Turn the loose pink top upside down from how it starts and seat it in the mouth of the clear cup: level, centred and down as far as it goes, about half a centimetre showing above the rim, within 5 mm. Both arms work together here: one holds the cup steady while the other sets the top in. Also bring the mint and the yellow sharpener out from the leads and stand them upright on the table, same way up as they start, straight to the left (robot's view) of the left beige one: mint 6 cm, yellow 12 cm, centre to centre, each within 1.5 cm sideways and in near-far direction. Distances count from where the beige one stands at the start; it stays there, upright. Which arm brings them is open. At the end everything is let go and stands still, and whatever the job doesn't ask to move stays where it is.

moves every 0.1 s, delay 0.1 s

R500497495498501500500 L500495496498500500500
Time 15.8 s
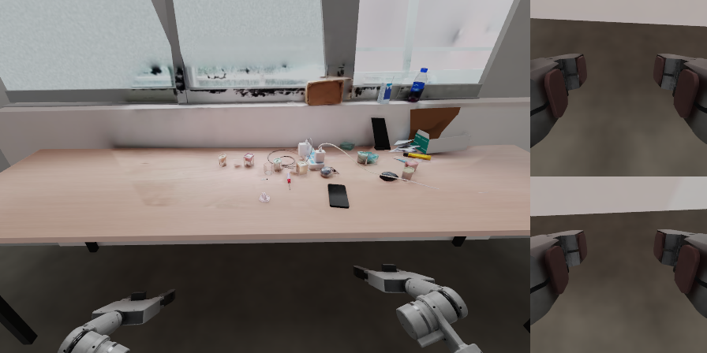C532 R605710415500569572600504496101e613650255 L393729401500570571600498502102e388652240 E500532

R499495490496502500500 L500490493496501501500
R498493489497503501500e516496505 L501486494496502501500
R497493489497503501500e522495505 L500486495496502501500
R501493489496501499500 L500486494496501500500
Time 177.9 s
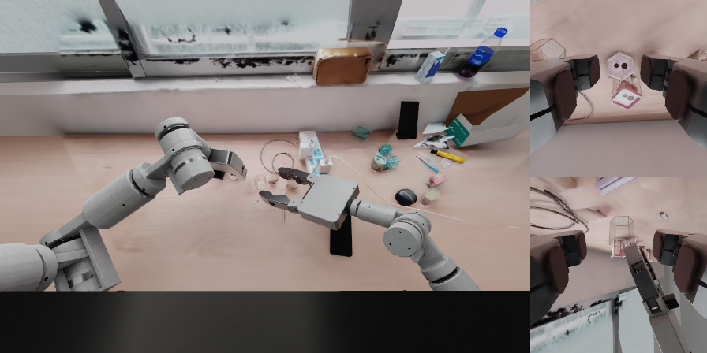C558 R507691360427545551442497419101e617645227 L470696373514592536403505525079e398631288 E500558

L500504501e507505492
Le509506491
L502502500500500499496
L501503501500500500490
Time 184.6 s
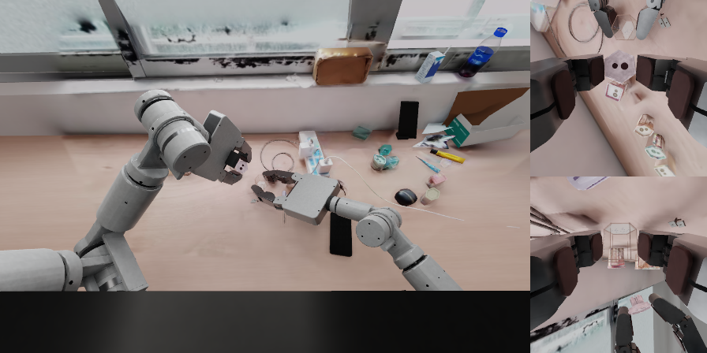C558 R496700367426545551442497419055e609646234 L481674367523591536457542420042e416631284 E500558

L507499500496484492500
L508500499496484491500e497500500
L508500500496483492500e491499504
L505500501496484493500
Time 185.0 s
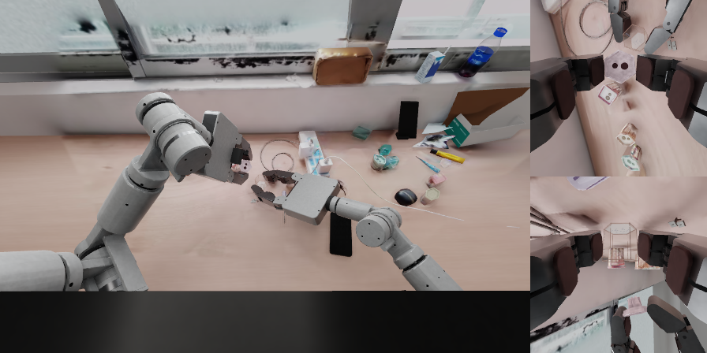C558 R496700367426545551442497419055e609646234 L483674367525590536481542411042e416631283 E500558

L507500501496484492500
L509501500496484492500e497500500
L510504499495485492500e492499505
L507504501495485493500
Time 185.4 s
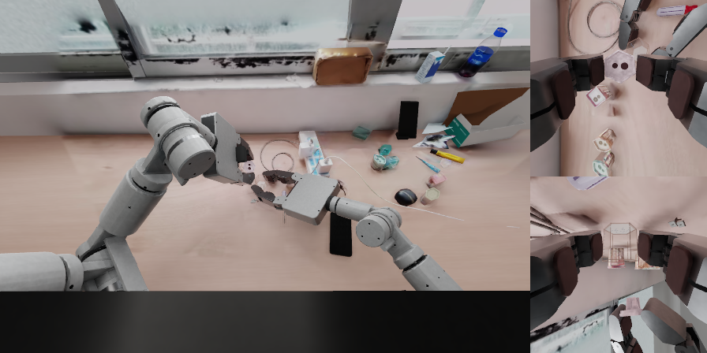C558 R496700367426545551442497419055e609646234 L487675367527589537508536407042e417631282 E500558

L509503501495484492500
L511503500495485492500e496500501
L506503499497491495500e485498509
L502502501498493497500
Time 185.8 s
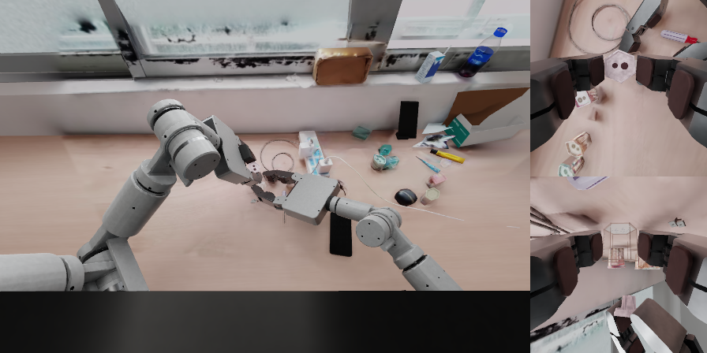C558 R496700367426545551442497419055e609646234 L490677367528589536533527409042e417632282 E500558

L505502501497489495500
L507502500497490494500e495500502
L506503499497491495500e489498506
L502503501497491496500
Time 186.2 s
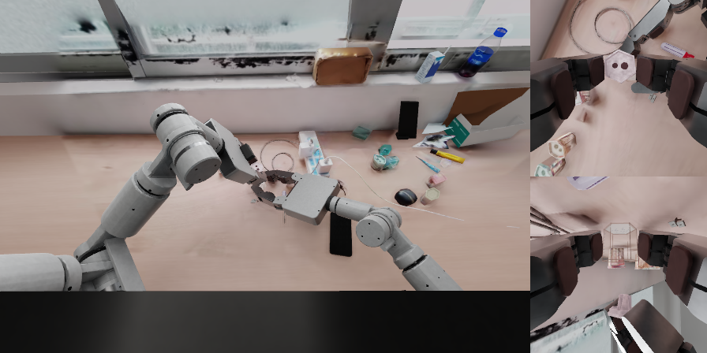C558 R496700367426545551442497419055e609646234 L493678367530588537548520414042e415632282 E500558

L504501501497492496500
L505501500498493497500e495498504
L505501500498494497500e491498506
L502501501498495497500
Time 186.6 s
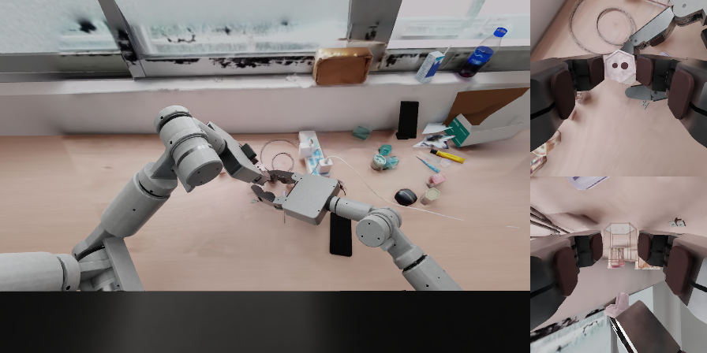C558 R496700367426545551442497419055e609646234 L495678367530588537558514419042e414632283 E500558

L502501501498494497500
L503502500499495498500
L503501499499496498500e492498505
L502501499498496498500e489497507
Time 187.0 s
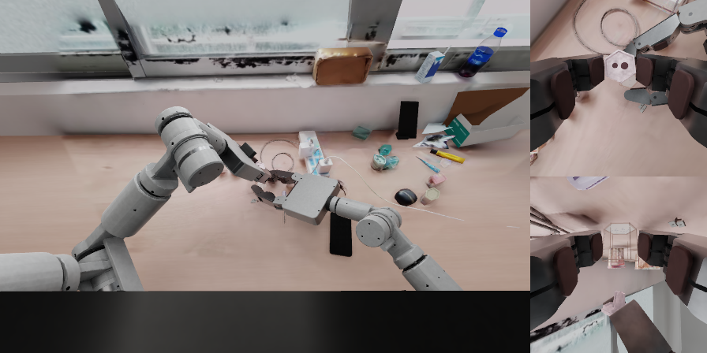C558 R496700367426545551442497419055e609646234 L497679367532588537564509424042e414632283 E500558

L500500502499497499500
L502500502500497498500
L502501500499496498500
L502501499498496498500e495498503
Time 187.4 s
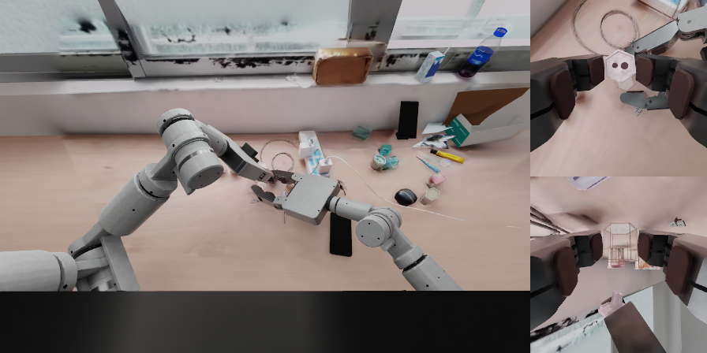C558 R496700367426545551442497419055e609646234 L497678368531587538568507427042e412632284 E500558

L503500500499497498500e494498505
L501501501499497499500
L502501500499496498500
L502501500499496498500
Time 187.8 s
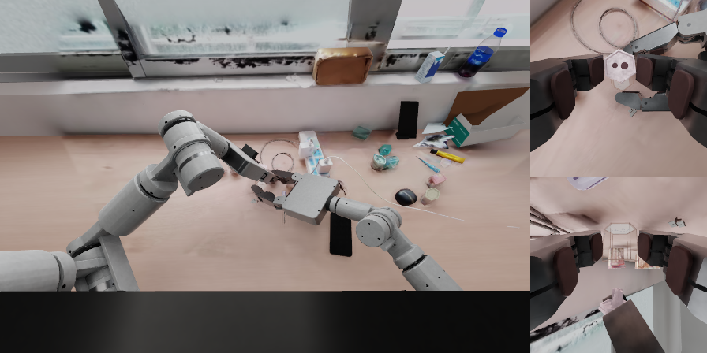C558 R496700367426545551442497419055e609646234 L497679368531587537572504431042e411632284 E500558

L502501500499496498500e497499502
L502500500499497498500e495498504
hold
hold
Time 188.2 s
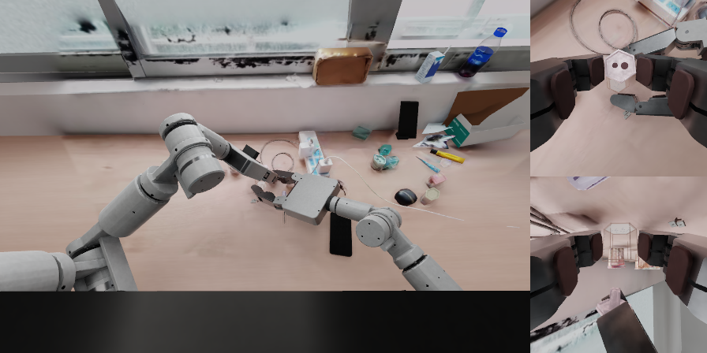C558 R496700367426545551442497419055e609646234 L499680368532587537575500434042e411632284 E500558

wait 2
L499504500
L499507500
L498508500500499500500
L499507500
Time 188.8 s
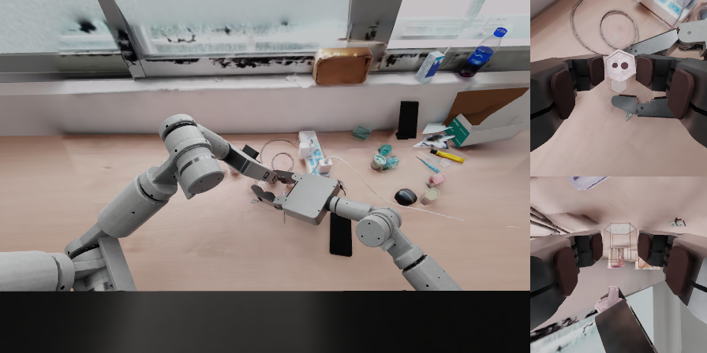C558 R496700367426545551442497419055e609646234 L498681368532587538576501435042e410632284 E500558

L499507500
L499507500500499501500
L498506500
L499504499e495500501
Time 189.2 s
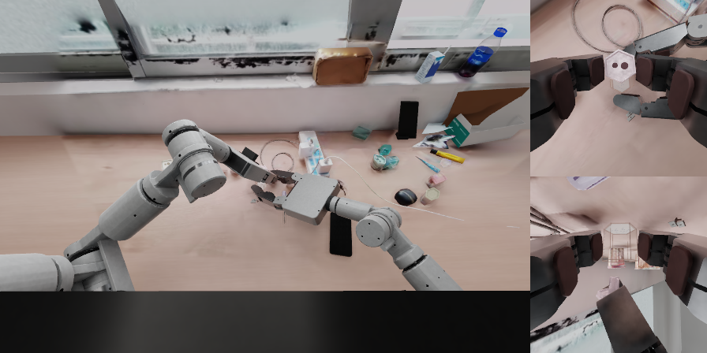C558 R496700367426545551442497419055e609646234 L497683369531587539576501435042e409633283 E500558

L499504499e495500501
L499503500
L500502500
L500503500
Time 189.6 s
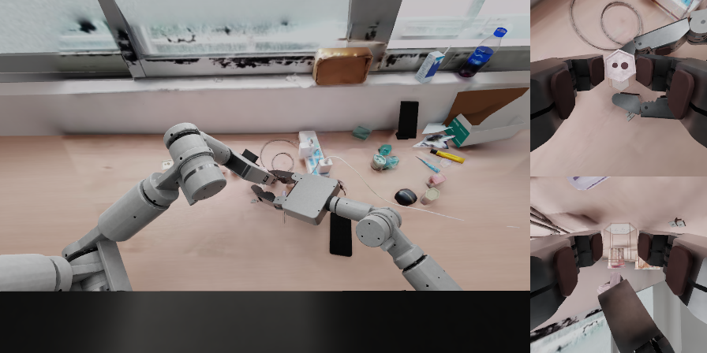C558 R496700367426545551442497418055e609646234 L498685368531587538576501435042e408633282 E500558

L500503500
L500503500
L500502500
L500502499
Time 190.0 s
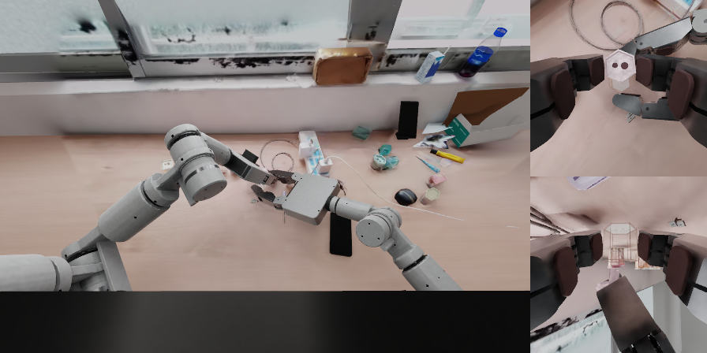C558 R496700367426545551442497418055e609646234 L498686369531587539576501436042e408634282 E500558

L500503499
L500503500
L500502500
L500502500
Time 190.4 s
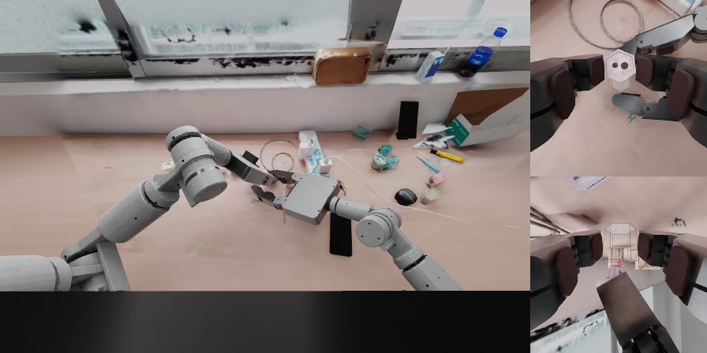C558 R496700367426545551442497418055e609646234 L498687368531587539576501436042e408634282 E500558

L500503500
L500503500
L500502499
L500502499
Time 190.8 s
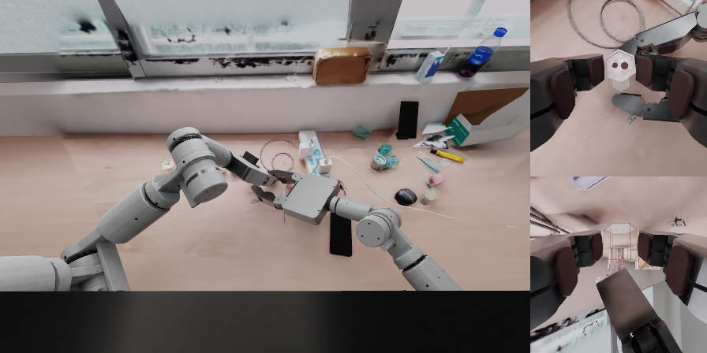C558 R496700367426545551442497418055e609646234 L498688369531587539576501436042e408634281 E500558

hold
hold
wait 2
L499500499
L498501498
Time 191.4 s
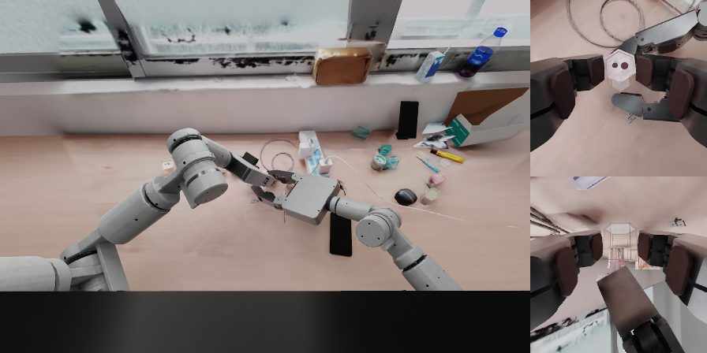C558 R496700367426545551442497418055e609646234 L498689368531587539576501436042e407634281 E500558

L498502497
L499501497
L499501498
L499501498
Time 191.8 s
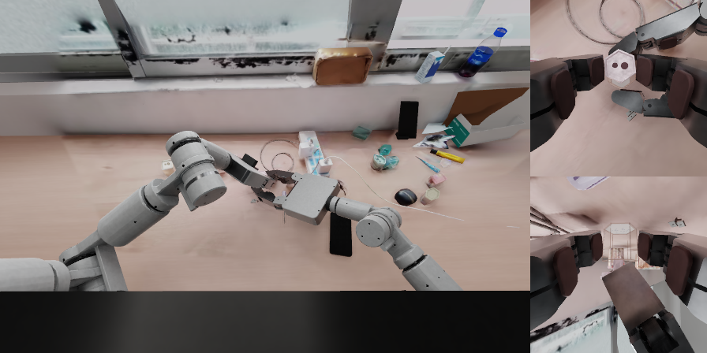C558 R496700367426545551442497418055e609646234 L497689367531587538576501435042e407635280 E500558

L499501498
L500501499
L500501500e503502495
L500502500e504502495
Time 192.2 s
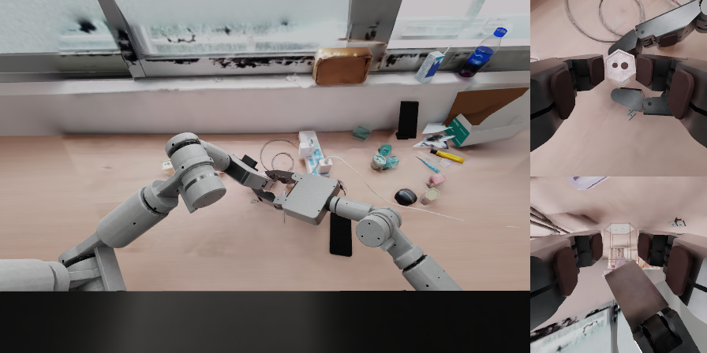C558 R496700367426545551442497418055e609646234 L496690367531587539576502435042e406635279 E500558

L500502500
L500502500
L500502500
L499502500
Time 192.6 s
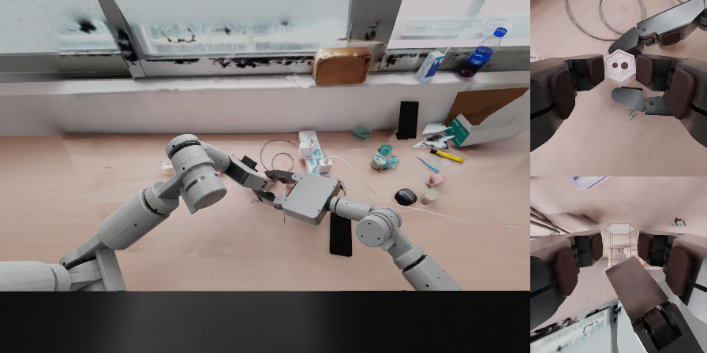C558 R496700367426545551442497418055e609646234 L496691367531587539576501436042e407636278 E500558

L499502500
hold
hold
hold
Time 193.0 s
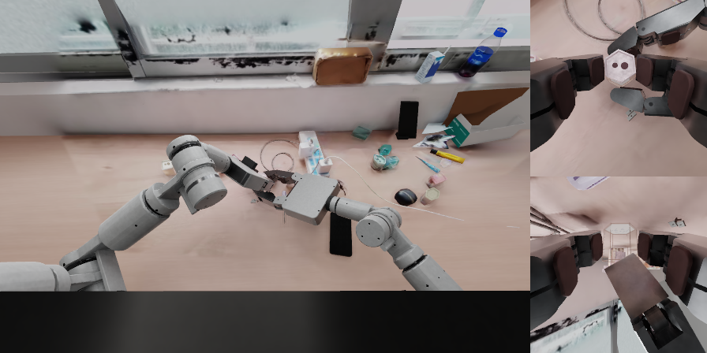C558 R496700367426545551442497418055e609646234 L497692367531587539576501435042e407636278 E500558

hold
L500501500
L501503500
L500503499500499500509
L500502500500499500509
L500501500500500500506
L500501500500500500509
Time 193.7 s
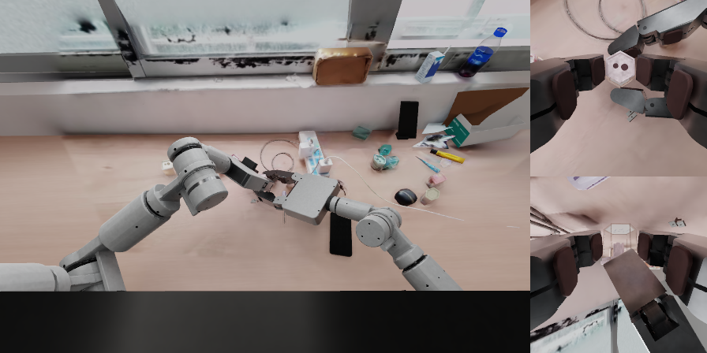C558 R496700367426545551442497419055e609646234 L497692367531587539577501436048e407636277 E500558

L500500500500500500508
L500500500500500500508
L500500500500500499507
L500500500500500499507
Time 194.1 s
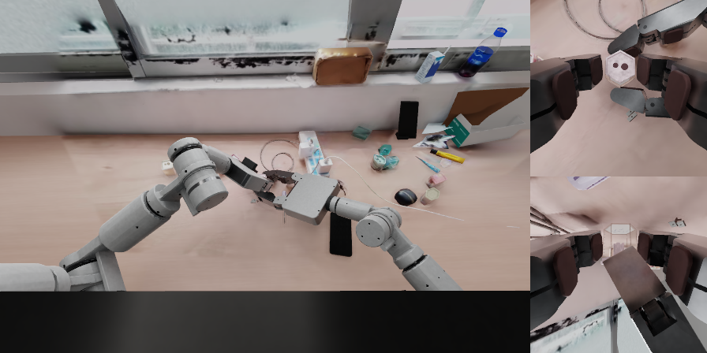C558 R496700367426545551442497419055e609646234 L497693367531587539577501436058e407636277 E500558

L499495500500500500516
L500488500500500500515
L501485500500500500505
L501485500
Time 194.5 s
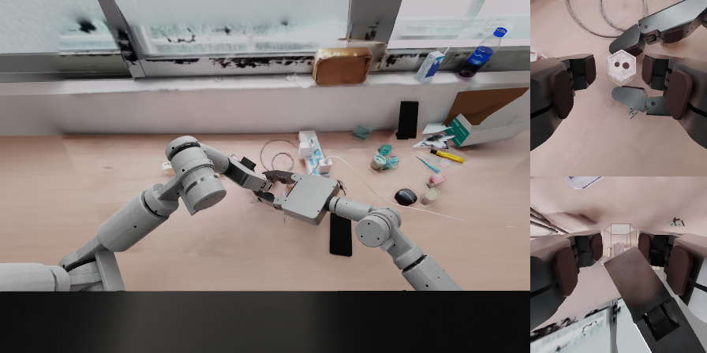C558 R495700366426545551442497418054e609646235 L496690366530587538577501436071e407636278 E500558

L501485501
L501485501500500500506
L501484501
L501485501
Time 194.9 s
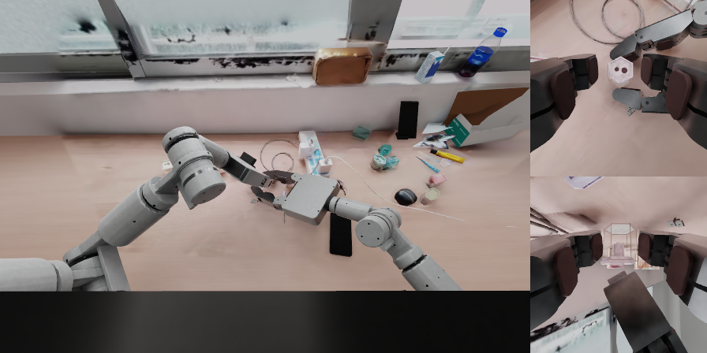C558 R495700366426545551442497418054e609646235 L496685366530587538577502436072e409634280 E500558

L501489501500500499532
L501492501500500499528
L500495500500500499509
L500498500
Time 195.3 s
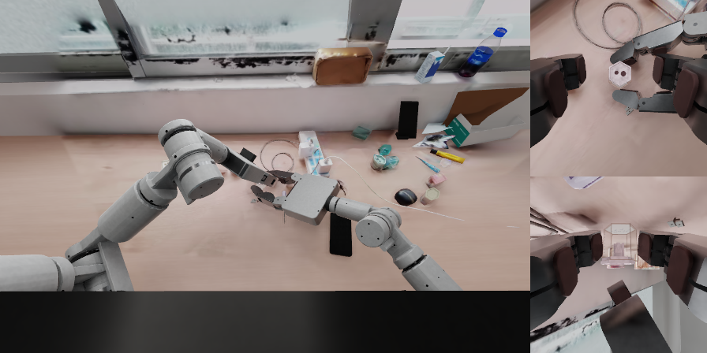C558 R495700366426545551442497418054e609646235 L496681366531587538577501436102e410633282 E500558

hold
hold
hold
hold
